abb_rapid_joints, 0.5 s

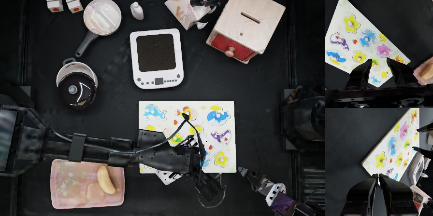R joints 68 5 50 -55 61 51, -151 -241 52, 40 60 -69, 35 59 73, 0. L joints -9 39 -22 -6 66 41, -104 -65 55, -10 -10 -99, -68 73 0, 42. Camera -12 3 677, 7 -2 -100, 1 -100 2
T_ROB_R: MoveAbsJ [67.6,5.2,49.8,-54.8,61.1,51.0], vmax, fine, tool0;
T_ROB_R: g_MoveTo 0.0;
T_ROB_L: MoveAbsJ [-9.1,39.1,-22.2,-5.7,66.4,41.4], vmax, fine, tool0;
T_ROB_L: g_MoveTo 42.0;

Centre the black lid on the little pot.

T_ROB_R: MoveAbsJ [73.1,-1.3,46.6,-48.6,69.6,45.8], vmax, fine, tool0;
T_ROB_L: MoveAbsJ [1.5,48.9,-47.7,-8.5,84.2,64.9], vmax, fine, tool0;
